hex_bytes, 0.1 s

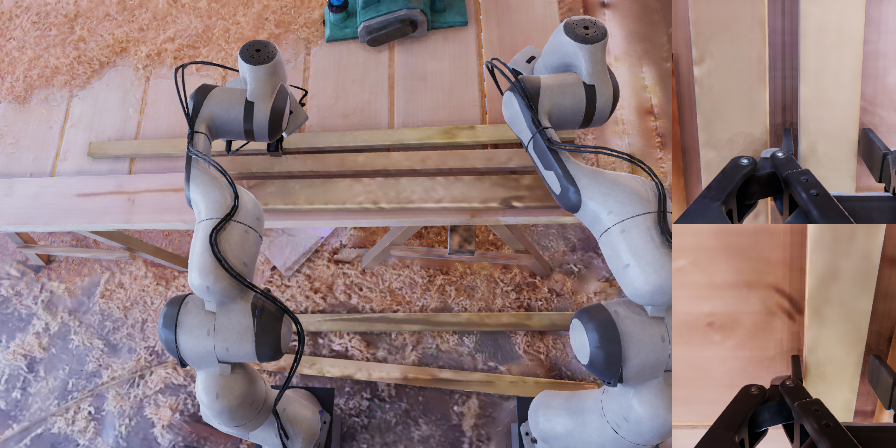R 245 1143 607, -12 99 0, -4 0 -100, 52. L -309 1155 632, -13 99 0, 5 0 100, 52. Camera 1986, -14 93 34, 99 15 0

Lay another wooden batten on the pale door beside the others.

7EF80B76B80080080069580D7FB76D800800800695
